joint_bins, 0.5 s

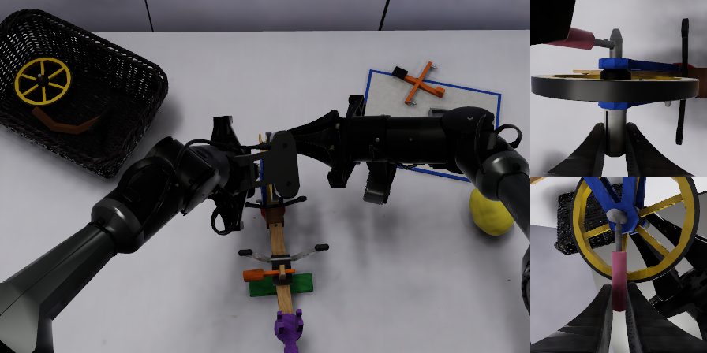R joints 15 119 -77 87 62 73, 413 -23 173, 16 92 -37, -93 26 25, 8. L joints -36 106 -77 8 36 50, 393 47 125, 46 -21 -86, -89 -11 -45, 13. Camera 28 14 931, 40 0 -92, 1 -100 0

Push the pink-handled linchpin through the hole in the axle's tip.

128 128 128 128 128 128 0 128 128 128 128 128 128 0
